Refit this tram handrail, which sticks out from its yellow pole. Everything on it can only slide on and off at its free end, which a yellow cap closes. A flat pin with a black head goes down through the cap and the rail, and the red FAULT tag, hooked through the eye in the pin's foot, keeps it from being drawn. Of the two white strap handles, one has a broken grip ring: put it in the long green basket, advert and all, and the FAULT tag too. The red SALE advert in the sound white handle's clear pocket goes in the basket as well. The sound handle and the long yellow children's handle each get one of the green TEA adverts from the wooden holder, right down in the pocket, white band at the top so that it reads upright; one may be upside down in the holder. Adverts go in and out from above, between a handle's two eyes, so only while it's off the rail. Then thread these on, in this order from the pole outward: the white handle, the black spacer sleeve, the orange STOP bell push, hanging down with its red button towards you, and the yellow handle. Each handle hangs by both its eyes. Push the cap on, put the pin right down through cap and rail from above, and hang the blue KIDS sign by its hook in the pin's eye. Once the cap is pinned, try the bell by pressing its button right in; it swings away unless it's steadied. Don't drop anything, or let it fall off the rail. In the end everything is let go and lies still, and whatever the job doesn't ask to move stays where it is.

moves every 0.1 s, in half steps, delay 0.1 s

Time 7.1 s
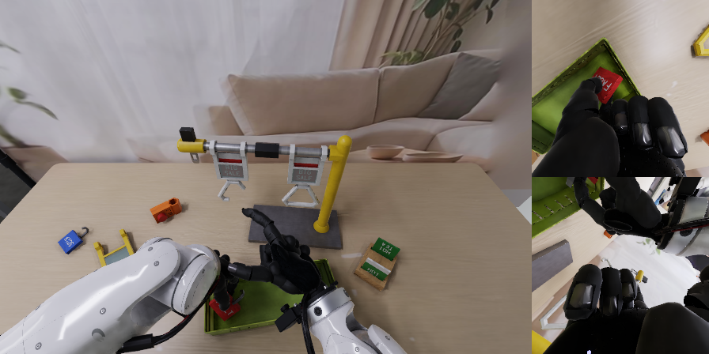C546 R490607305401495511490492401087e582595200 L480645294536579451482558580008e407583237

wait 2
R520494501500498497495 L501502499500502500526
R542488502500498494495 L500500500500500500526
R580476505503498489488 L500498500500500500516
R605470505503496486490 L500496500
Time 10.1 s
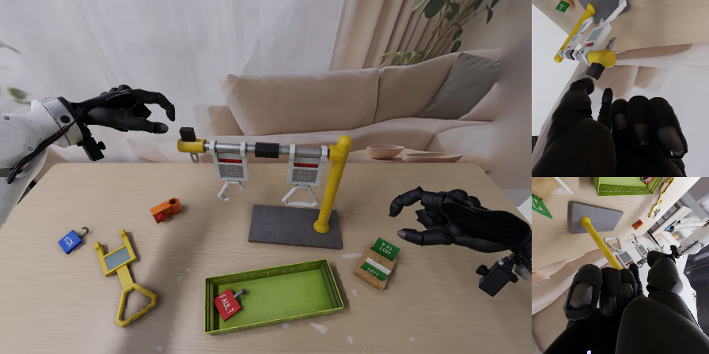C546 R558588308403526499501500400025e620558195 L451570356593534491510500600026e401573245

hold
L514506501
L530514500
L544518495
L547520492
L543516493
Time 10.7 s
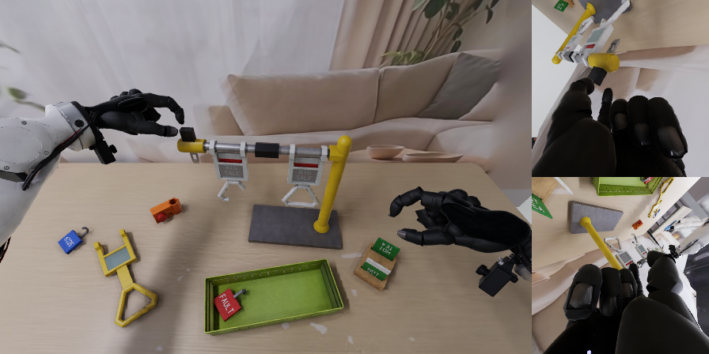C546 R558588308403526499501500400025e620558195 L458573356593535491509500600026e402574245

L538512495
L521506497501500499492
L509500498501500499492
L500500500500500500485
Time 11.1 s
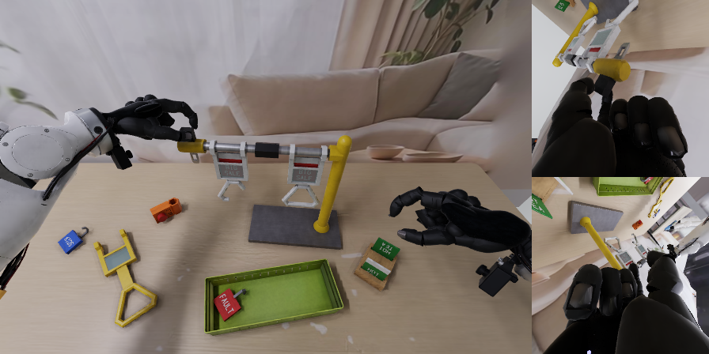C546 R558588308403526499501500400025e620558195 L462575355594534491509500600022e404576245

L500498500500500500489
L500498500500500500488
L500496500500500500492
L500496500500500500492
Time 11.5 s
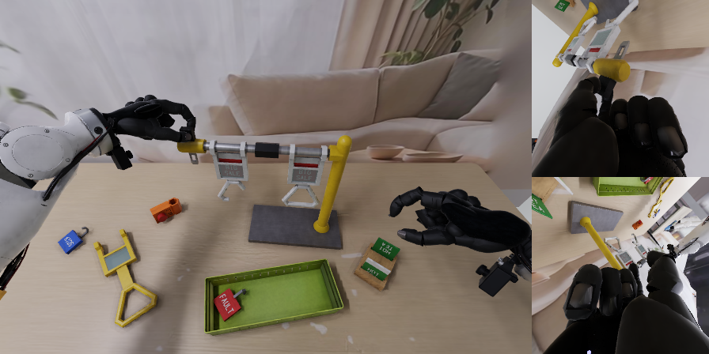C546 R558588308403526499501500400025e620558195 L462575355593534491509500600012e404576245

L500498500500500500492
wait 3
L500482500
L500464500
L500432500
L499410501
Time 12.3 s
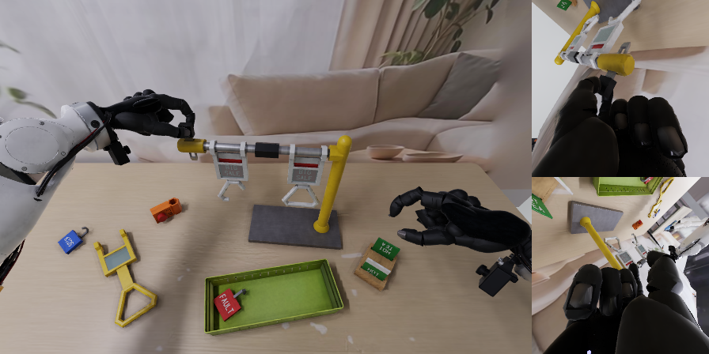C546 R558588308403526499501500400025e620558195 L462569355593534491509501600012e403574246

L496404501
L496410501
L495446488505500520493
L494476476508502539493
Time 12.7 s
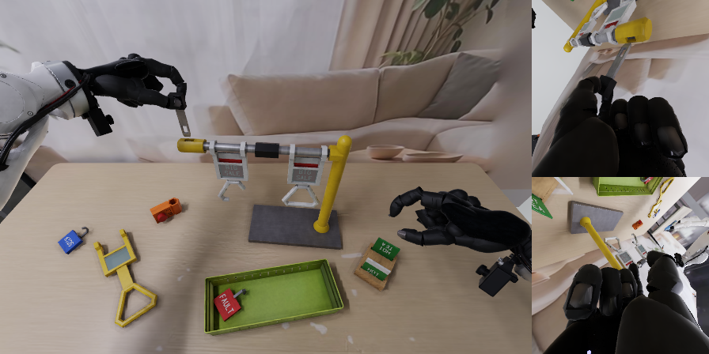C546 R558588308403526499501500400025e620558195 L461553355592539491509500600012e401569249

L495508462509502557493
L498526456510502567493
L501532450510504570493
L502534449510504570493
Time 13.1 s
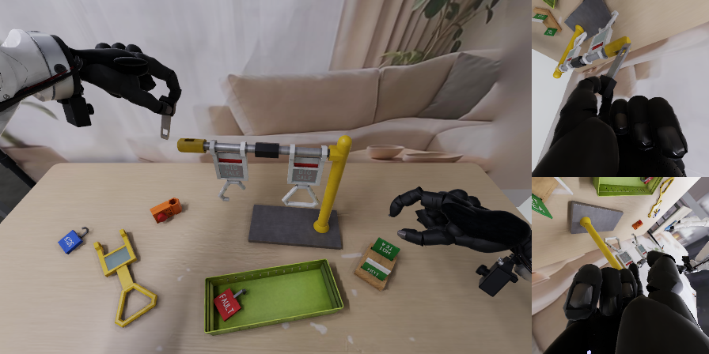C546 R558588308403526499501500400025e620558195 L460557347566575494510499599012e395563249

L501542450510504570493
L502550452508504568493
L499576457507504567493
L498596459507504567493
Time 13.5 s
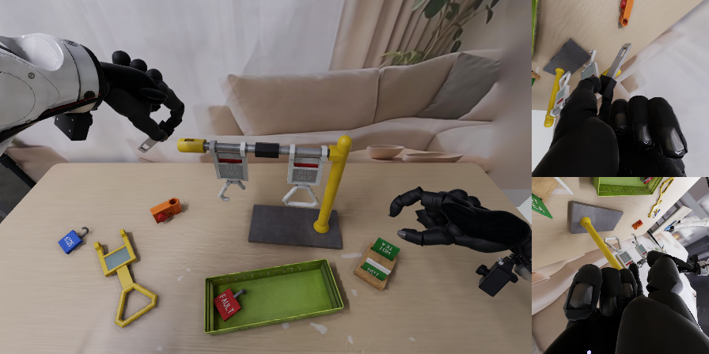C546 R558588308403526499501500400025e620558195 L458567338522598500511497599011e392559249

L494624467505504555493
L497638476501504543493
L492652485497502530493
L492654494498504521493
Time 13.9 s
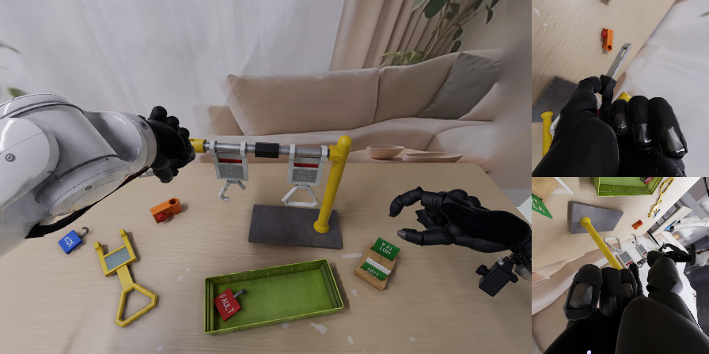C546 R558588308403526499501500400025e620558195 L456592335490599505513497599011e393562247

L485656498498502515493
L485656498497500514493
L485656498497500514493
L485654498497500514493
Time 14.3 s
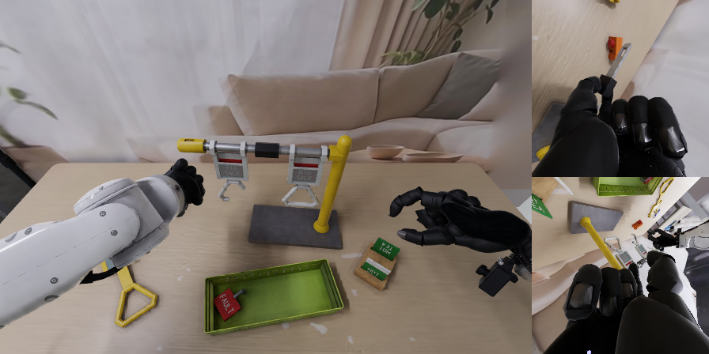C546 R558588308403526499501500400025e620558195 L453620336480598506514497599011e397569244

L485644498498500513493e537548488
L486632497497500511493e539546489
L492610494497498506493
L495588494
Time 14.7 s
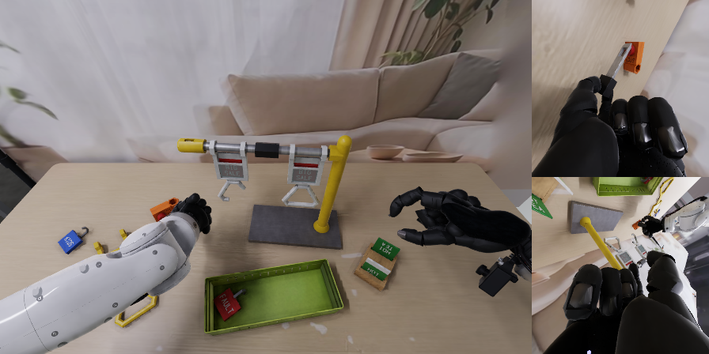C546 R558588308403526499501500400025e620558195 L451644337473596506514498599011e403577242

L499562496
L497548494
L499526499
L499512496
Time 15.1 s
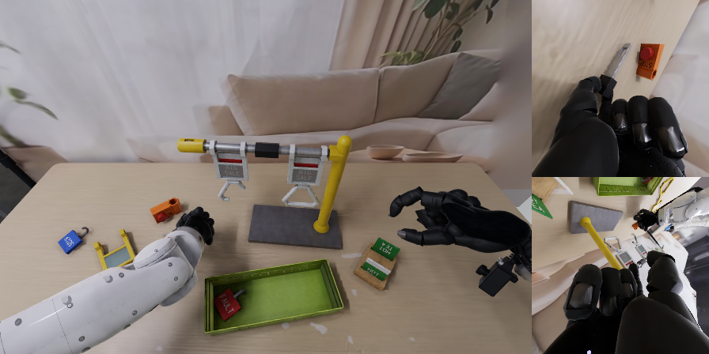C546 R558588308403526499501500400025e620558195 L451653336473596505514499599011e406579242

L500504497
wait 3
L500498500500502500520
L500492500500502500520
L500490500499500501512
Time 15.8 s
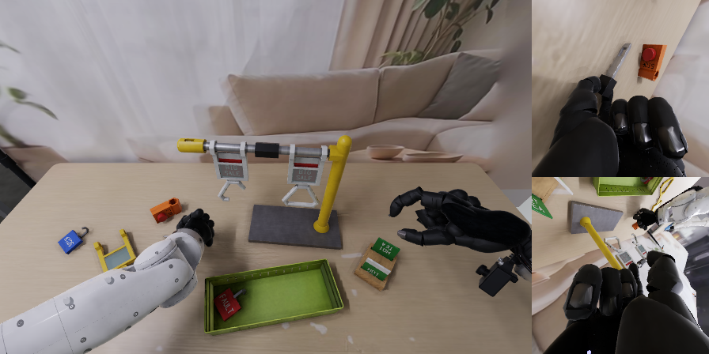C546 R558588308403526499501500400025e620558195 L450653336473596506514498599021e406580242

L501492499
L501472499499500499500
L500450497499502496500
L490414492498500477505
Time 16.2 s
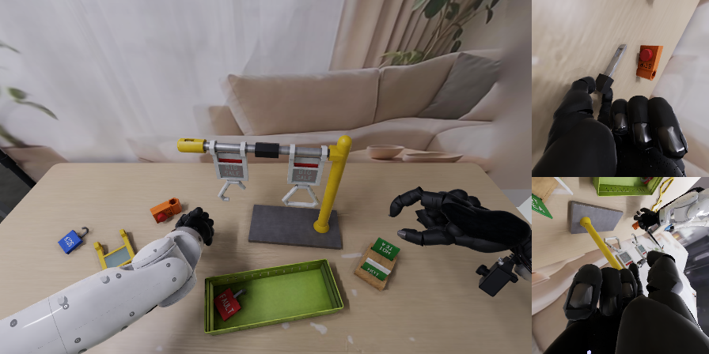C546 R558588308403526499501500400025e620558195 L451649335474596504514499599023e402577240

L482392481495498459505
L480370481495498450507
L484362482497500449506
L494354497499500457506
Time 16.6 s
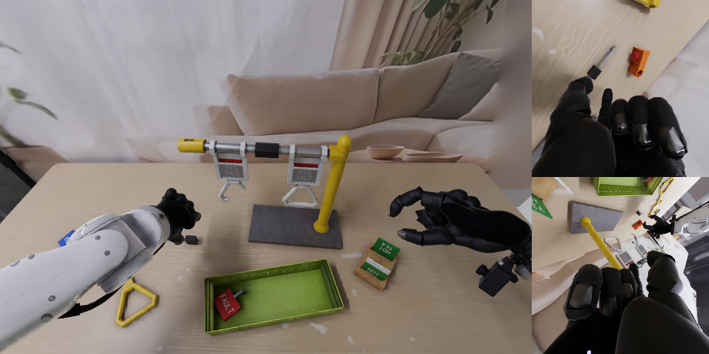C546 R558588308403526499501500400025e620558195 L448626331508600499512500599031e390568234

L500354508500500467500
L512352516500500473500
L513350523501500480500
L516350532501500480500e507490531
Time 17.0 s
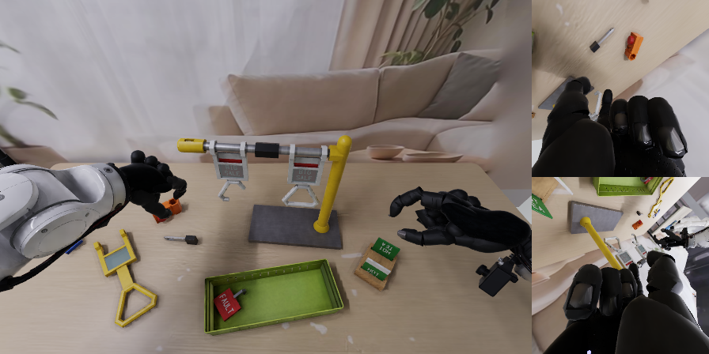C546 R558588308403526499501500400025e620558195 L450599332528596496511501599033e385561233

L517352539501500477500e515496540
L512374554500500470507
L505396568500498467507
L494448579499496466506
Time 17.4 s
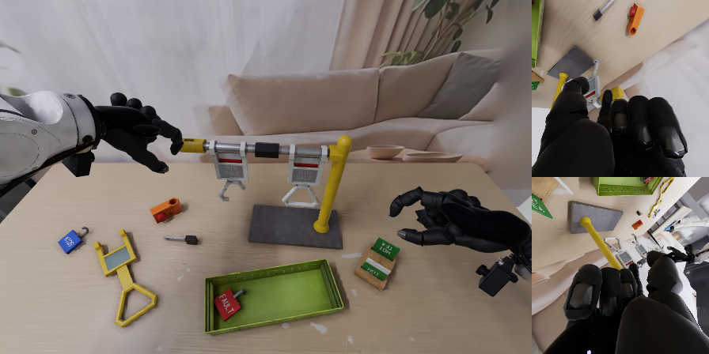C546 R558588308403526499501500400025e620558195 L453575342547588495511500599039e388560241

L489486583499498466500
L487512566495498474500
L489510550497498481500
L496502525499500490500
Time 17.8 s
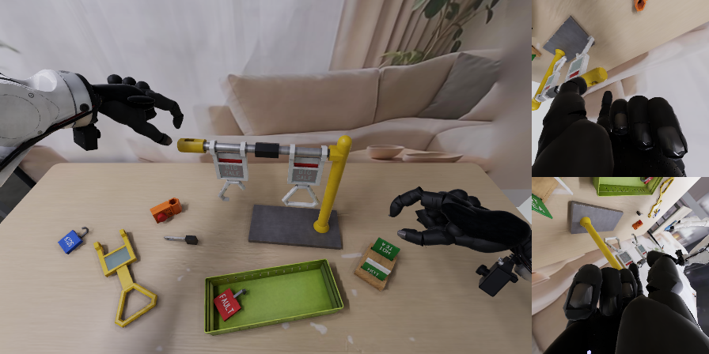C546 R558588308403526499501500400025e620558195 L452574355562578494509500600041e393562247

L498498510
L501496501
L501496501
hold
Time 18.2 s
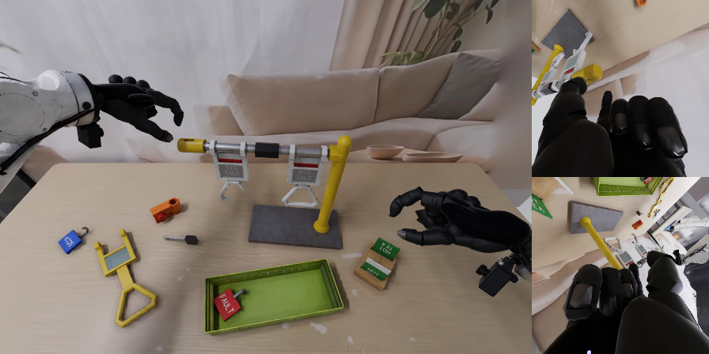C546 R558588308403526499501500400025e620558195 L451574356564577494509500600041e394562248

L501496499
hold
hold
hold
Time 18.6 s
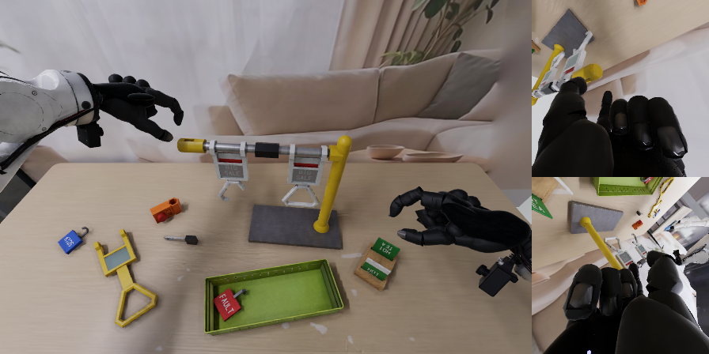C546 R558588308403526499501500400025e620558195 L451574356564577494509500600041e395563248

hold
L510512499
L521526497
L531540496
L533546494
L529540496
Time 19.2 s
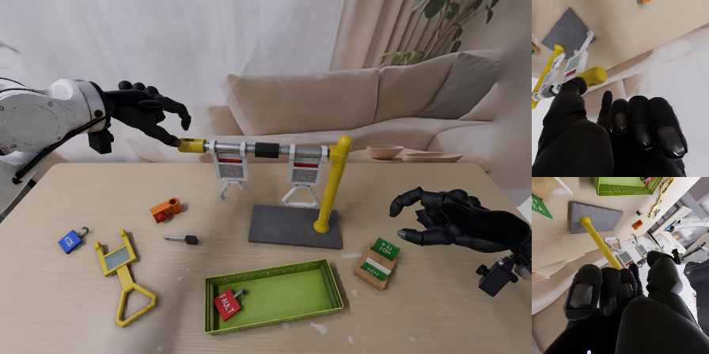C546 R558588308403526499501500400025e620558195 L456579356564577494510499600041e396565248

L524536497
L513522499499500499481
L504510499499500499481
L500504500500498500467
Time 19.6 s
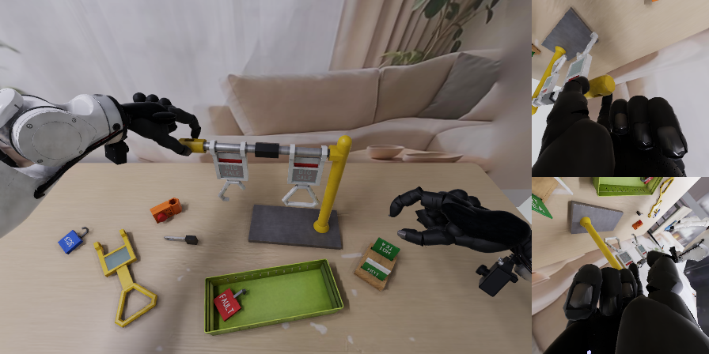C546 R558588308403526499501500400025e620558195 L459583355564577494510499599027e397566248

L501504499499500501477
L500504500499500501478
L500504500499498501478
L500504500
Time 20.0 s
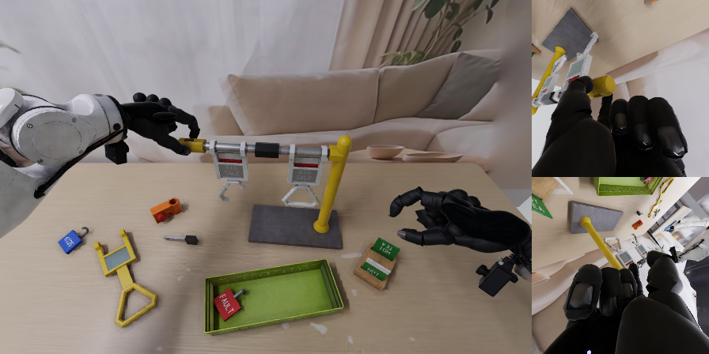C546 R558588308403526499501500400025e620558195 L459583355564577494510499599027e397566248

L500504500
hold
hold
hold
hold
